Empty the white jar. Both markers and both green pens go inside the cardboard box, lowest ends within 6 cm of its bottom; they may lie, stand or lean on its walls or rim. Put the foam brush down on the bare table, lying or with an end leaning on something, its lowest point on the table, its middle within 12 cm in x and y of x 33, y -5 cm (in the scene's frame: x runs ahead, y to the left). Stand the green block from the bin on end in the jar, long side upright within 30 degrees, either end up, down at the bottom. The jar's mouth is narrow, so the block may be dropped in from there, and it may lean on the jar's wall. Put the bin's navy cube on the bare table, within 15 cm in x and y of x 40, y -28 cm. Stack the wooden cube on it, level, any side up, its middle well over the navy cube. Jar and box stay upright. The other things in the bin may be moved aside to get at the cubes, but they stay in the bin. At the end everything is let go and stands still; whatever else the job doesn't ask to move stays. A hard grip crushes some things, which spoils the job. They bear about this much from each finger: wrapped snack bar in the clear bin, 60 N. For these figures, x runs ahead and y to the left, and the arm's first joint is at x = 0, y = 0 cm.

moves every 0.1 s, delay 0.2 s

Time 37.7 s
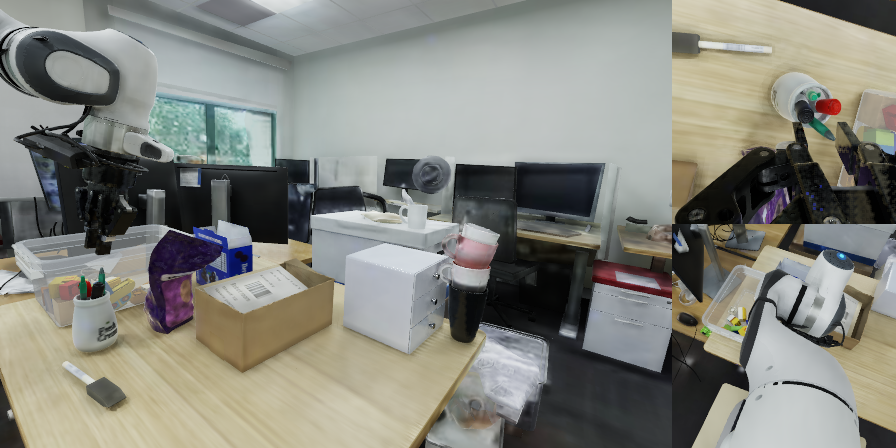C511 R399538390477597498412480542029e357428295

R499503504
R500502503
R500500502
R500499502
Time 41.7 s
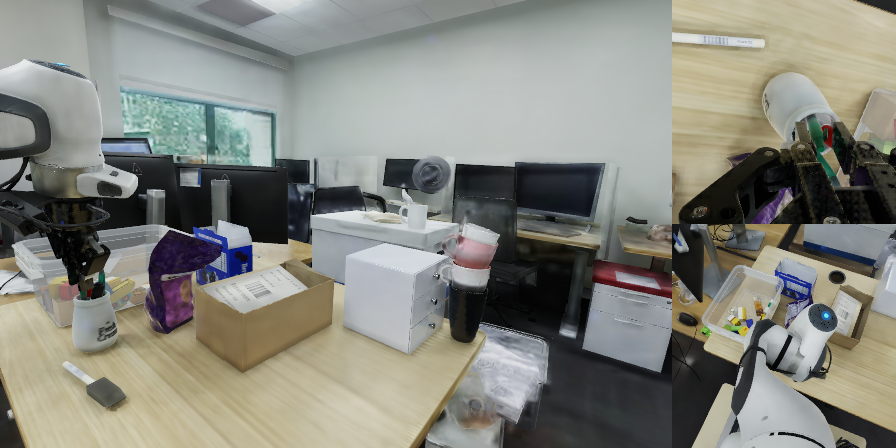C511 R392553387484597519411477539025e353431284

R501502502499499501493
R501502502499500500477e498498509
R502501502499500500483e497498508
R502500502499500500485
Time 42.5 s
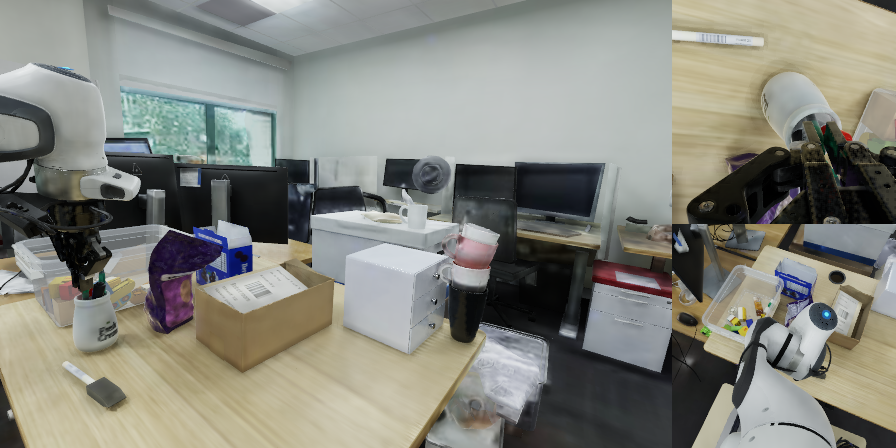C511 R392554388483597518411477539013e353431286

R500500498
R499500497
R499500497
R499500497
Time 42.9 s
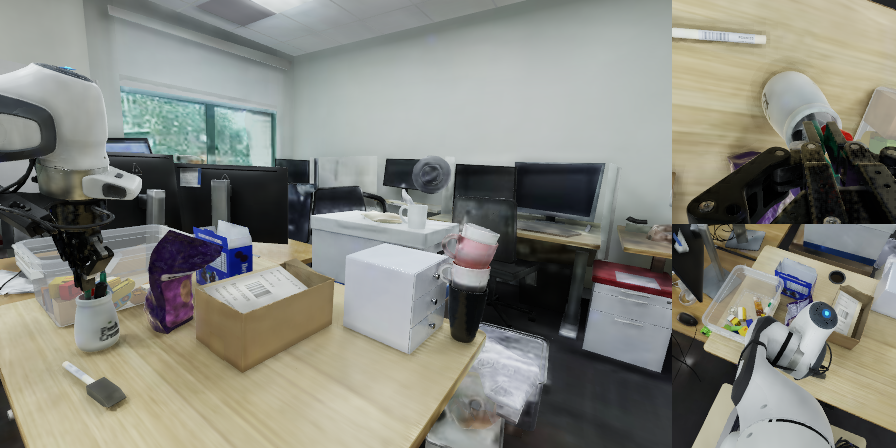C511 R393554388484597518411477539013e353430287

R498500498
R498500498
R498500498
R498500498
R498500499
hold
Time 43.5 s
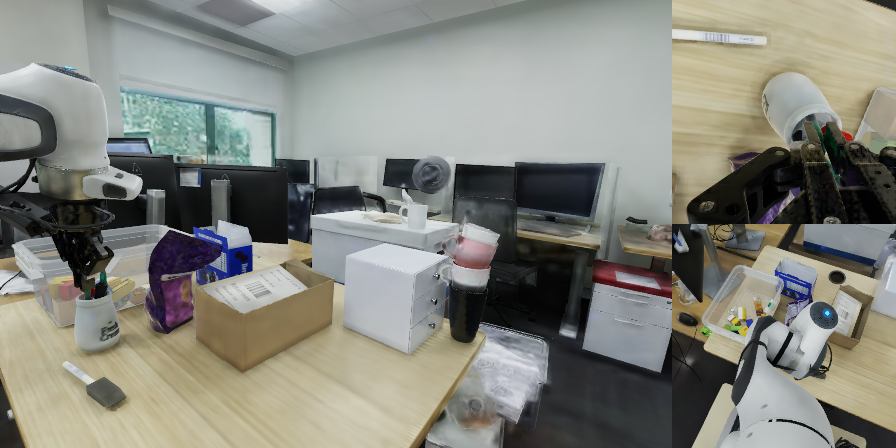C511 R393554388483597518411477539013e353430287

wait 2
R500489497
R500478494
R503466492
R507456490
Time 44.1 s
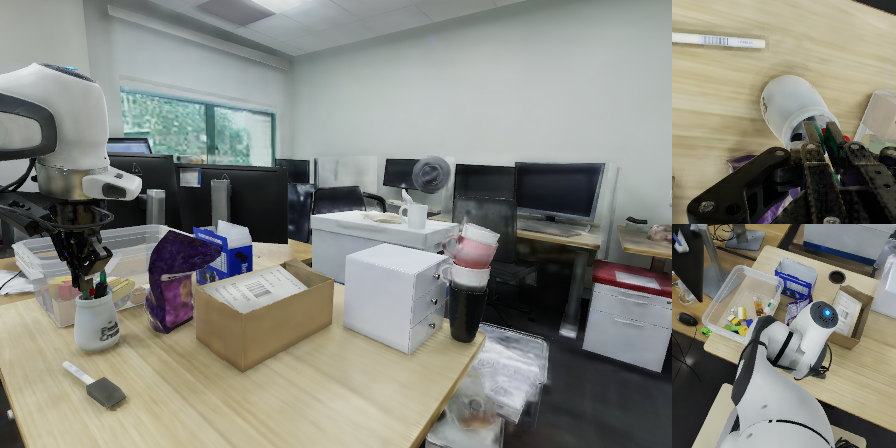C511 R392553387481597517411476539013e352431285

R509451490502501497490
R510450490502501496490
R511451491502502496490
R511451491501503497490
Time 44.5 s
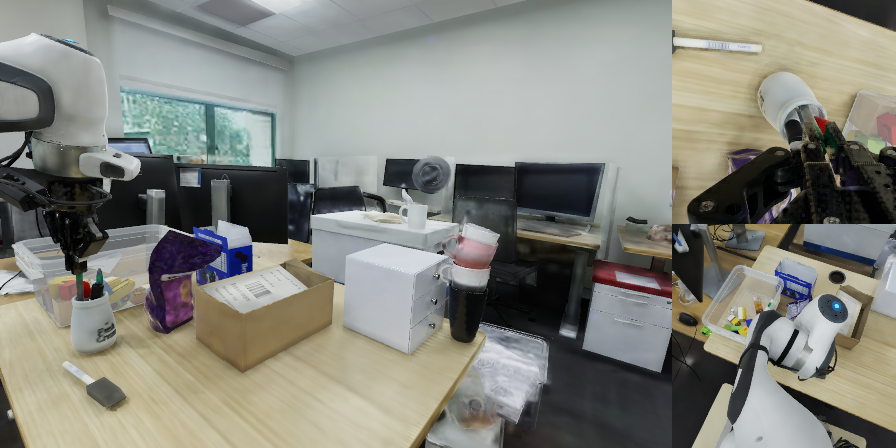C511 R393543384480597517411475538013e348433279

R513452491500503497490
R515453492500503497490
R526457493500504496490
R536461494499505496490
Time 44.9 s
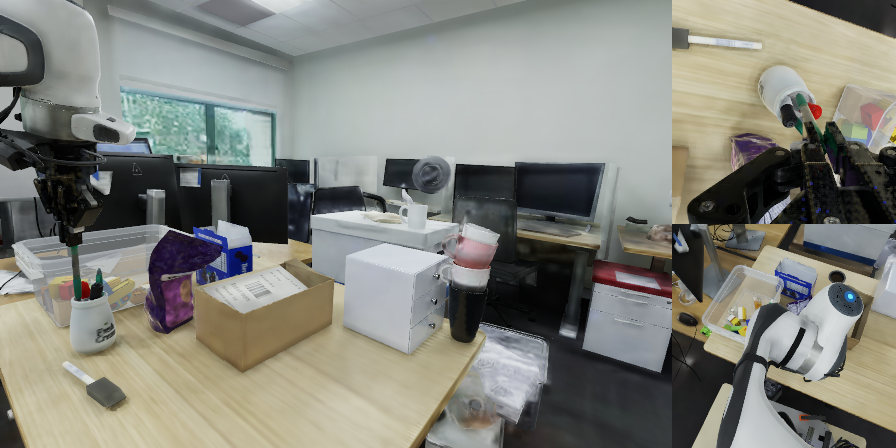C511 R394529381481597517410475536013e342437273

R556468495498508495490
R573473497497510494490
R589482500496512492490
R598489502495513491490
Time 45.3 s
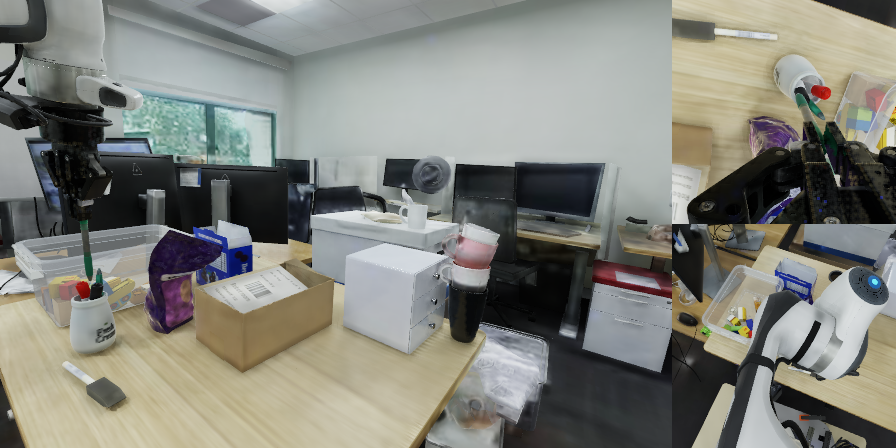C511 R405519379486597519411479540013e342437274

R603497506494514490490
R607502510495514489490
R605507511495513489490
R603510512495513489490
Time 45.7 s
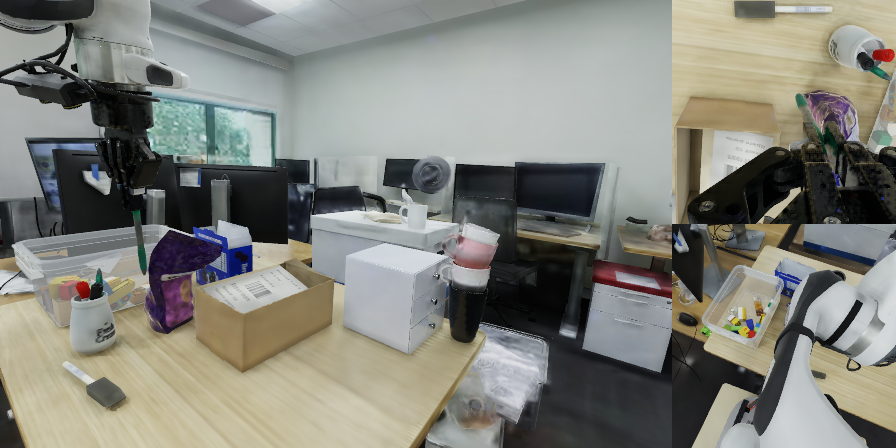C511 R427516378494598516415486550013e346433283

R590511511496511490490
R578512511497509492490
R560513510498507493490
R547513509498505494490
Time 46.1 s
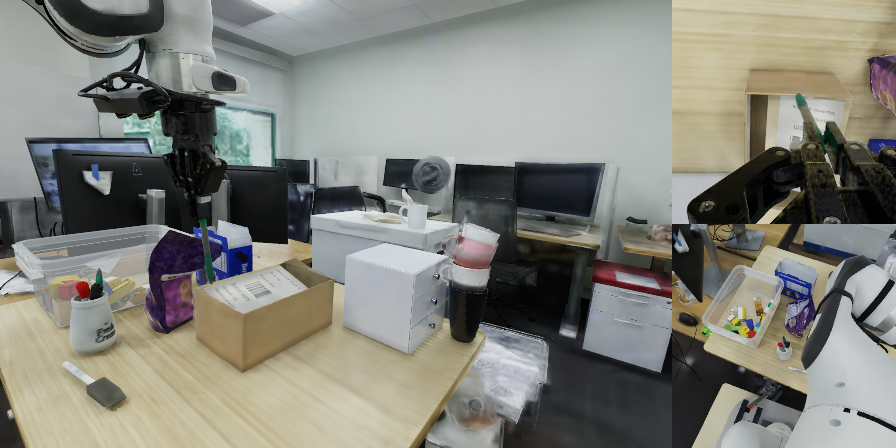C511 R452519379502599513420494559013e357428297

R533508508499504494490
R524502506500503494490
R518497505500502495490
R515495504501502495490
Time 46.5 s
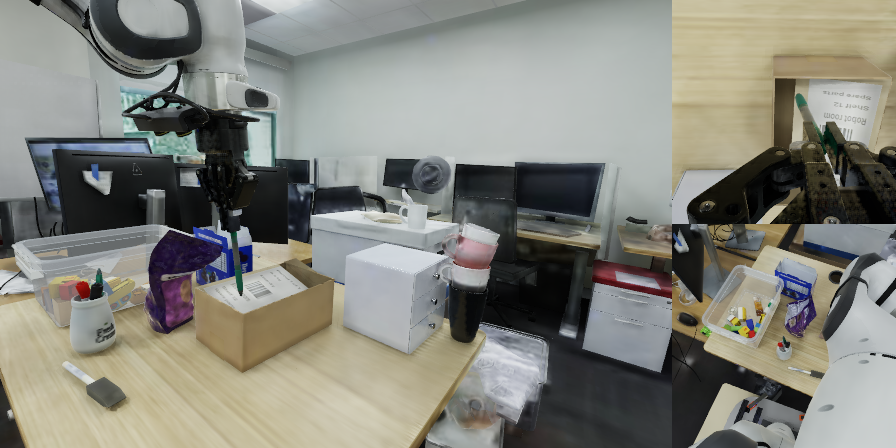C511 R462524380504599510422497562013e364428305

R514495504501502495490
R514496503500502495490
R511497503500502496490
R507499504500501497490
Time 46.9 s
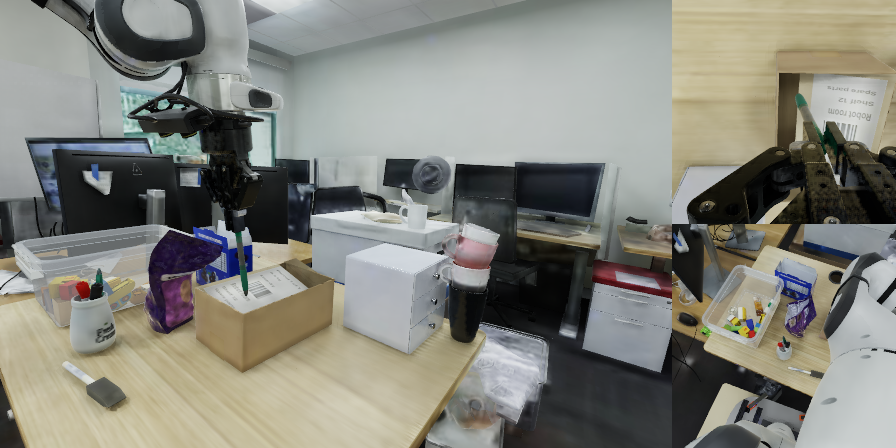C511 R464523380506599511422498563013e365428305

R503500504
R501501503
hold
hold
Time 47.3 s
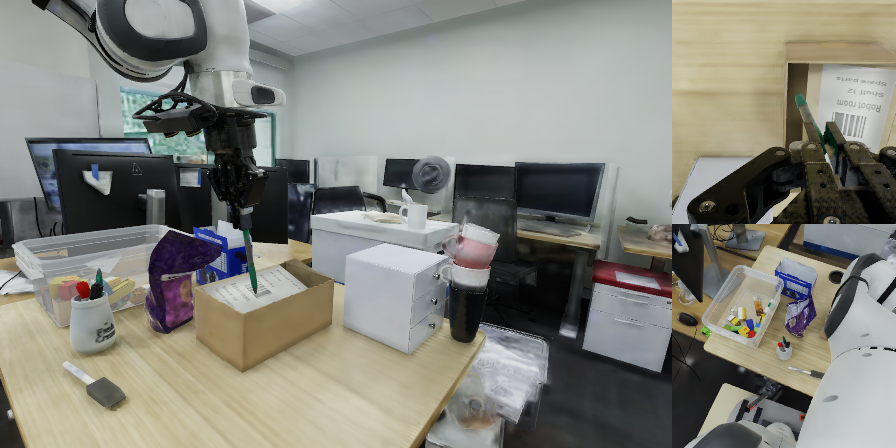C511 R466523381509599511423500563013e365428306

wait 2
R499515496500500503490
R498532493499500506490
R498552494499500507490
R497567497500499506490
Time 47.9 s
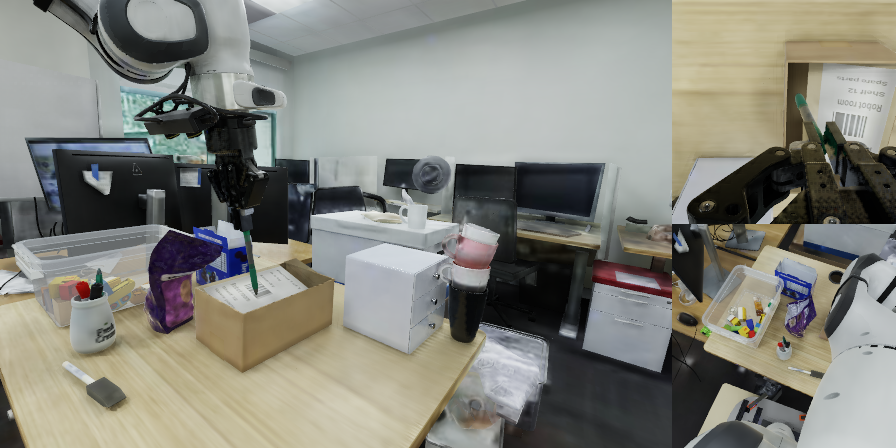C511 R466525380508599510423500564013e367428307

R496567501502498504490
R495561502502498503490
R494546502503498502490
R494534502503498502490
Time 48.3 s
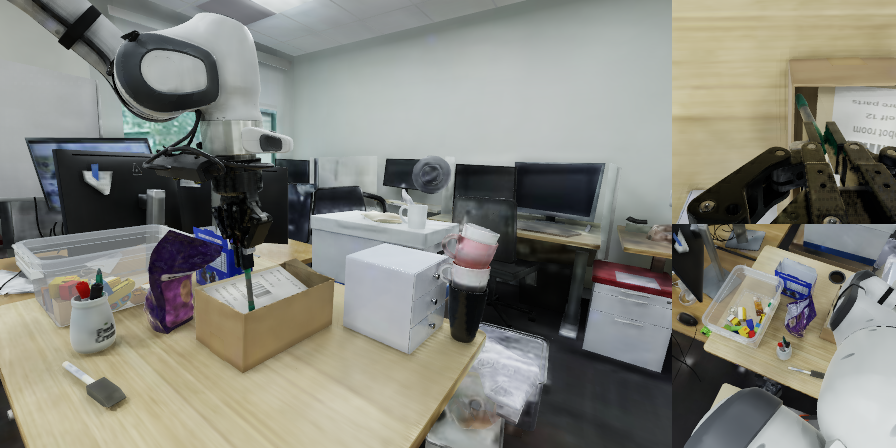C511 R467541379505600507424499565013e372428313

R495519502503498502490
R495509501503498502490
R495503501503498501514
R495500501504499501513
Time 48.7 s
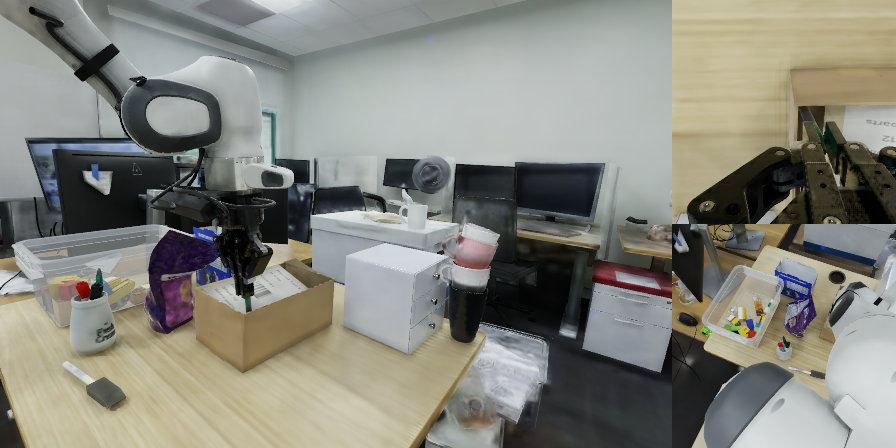C511 R467552379504600507423499564013e376430317

R494500501504499501513
R494501500503499502505
R494488499503499501500
R494475498
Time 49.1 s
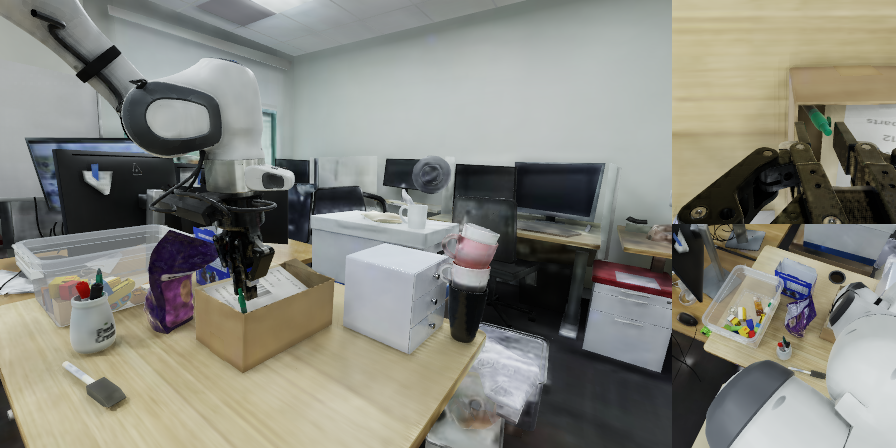C511 R467552380503600508423497564026e376430317

R485470493500499501500
R473468488497499502500
R449471482492499503500
R428475478487499504500
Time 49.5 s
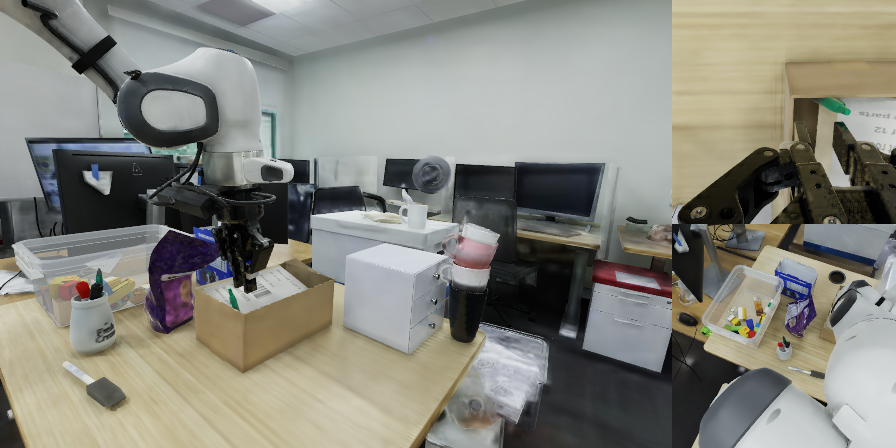C511 R465547380503599510423496563025e373429314

R409478484482500504500
R399479489478500504500
R399481502475500503500
R404484512473500502500
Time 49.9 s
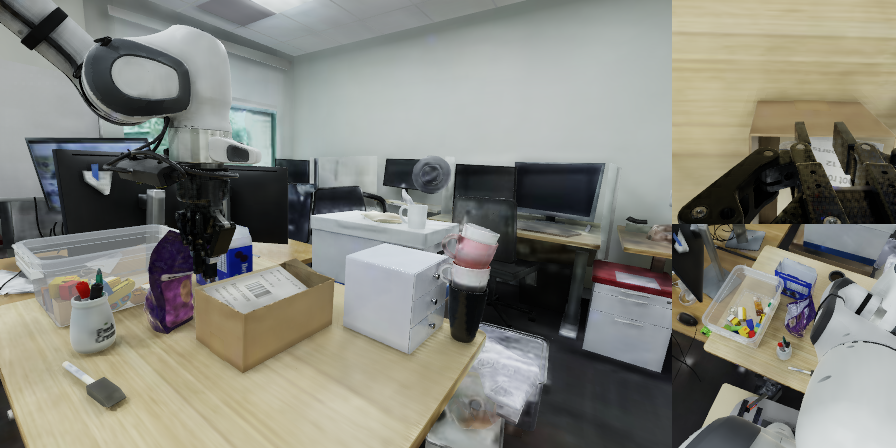C511 R443541378496600497421499561025e365428306

R416488528472500501500
R427490540472500501500
R444493551474501501500
R456497560476502502500
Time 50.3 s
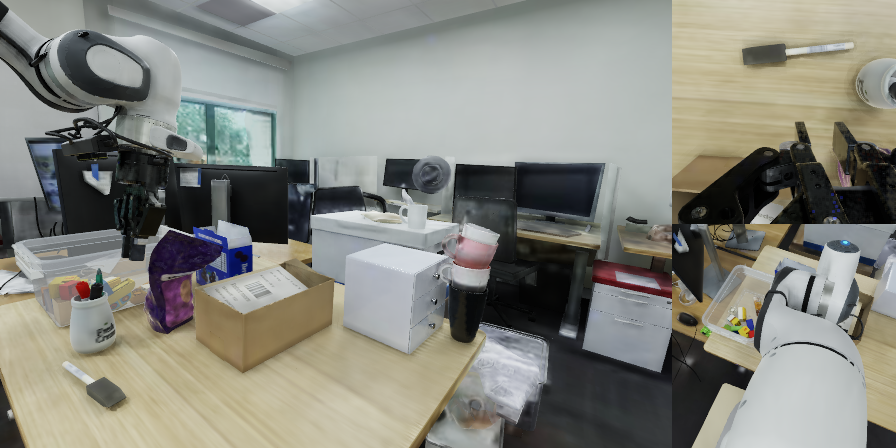C511 R416538383493597477419507558025e359428306

R471502557480503502500
R480506553483503503500
R489508541487504502500
R493508531490504502500
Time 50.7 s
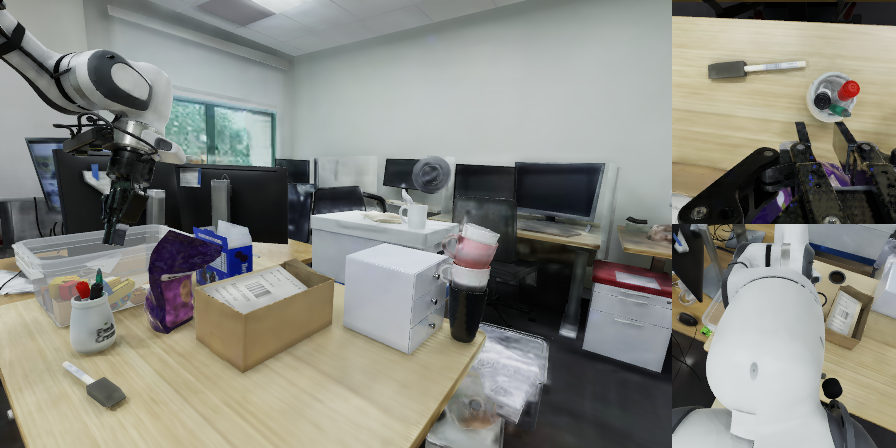C511 R399537400493591458417518552025e365429323

R496504519492504501500
R498498509494504500500
R498494504495504499500
R498492501496504499500
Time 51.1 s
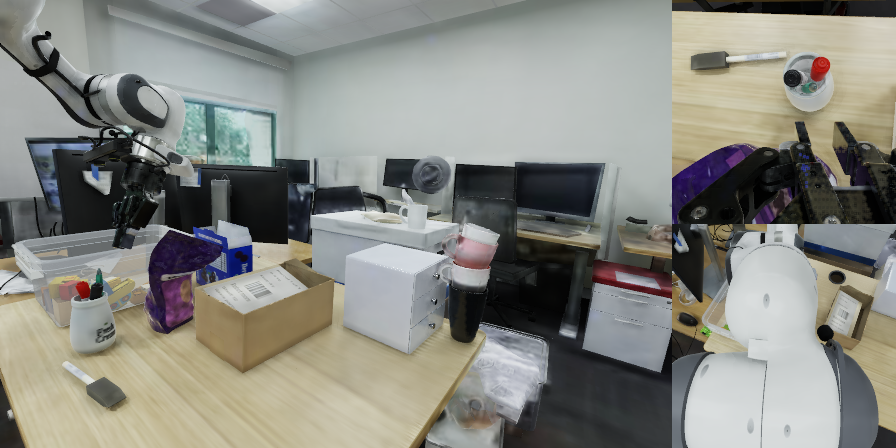C511 R398542408491588453416519552025e370432334

R498492500496504499500
R498493499496504499500
R499495500497503499500
R500498501
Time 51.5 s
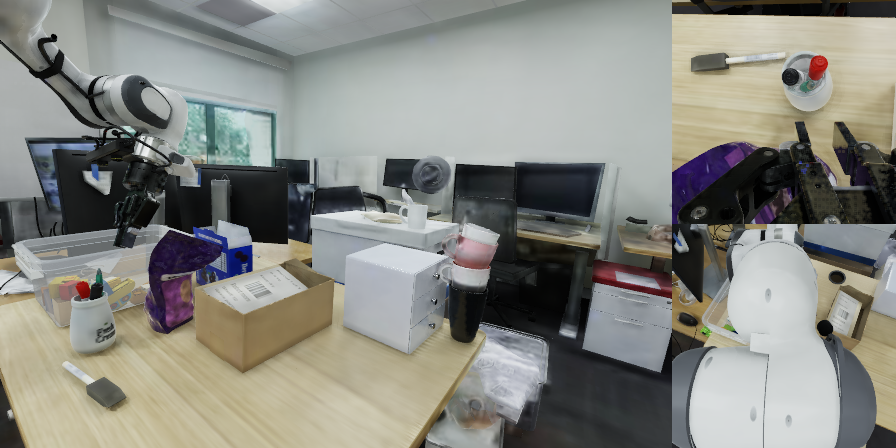C511 R398540408490587452417520552025e370433335

hold
R502501499
R502501499
hold
